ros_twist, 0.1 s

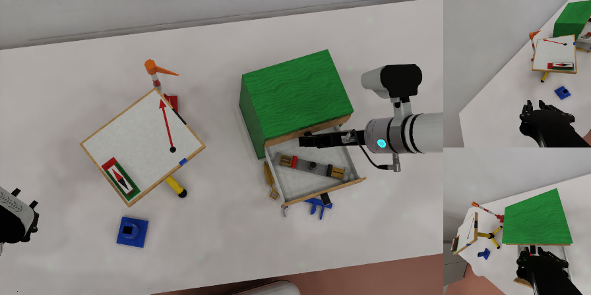R 360 -203 129, 31 49 -81, 7 -86 -50, 29. L 341 294 231, 52 -8 -85, -70 -62 -36, 25. Camera 171 13 935, 25 -6 -97, -23 -97 0

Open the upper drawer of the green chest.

right_twist: {linear: {x: 0.000, y: 0.000, z: 0.000}, angular: {x: 0.00, y: 0.00, z: 0.00}}
right_gripper: {position: 0.026}
left_twist: {linear: {x: 0.000, y: 0.000, z: 0.000}, angular: {x: 0.00, y: 0.00, z: 0.00}}
left_gripper: {position: 0.025}
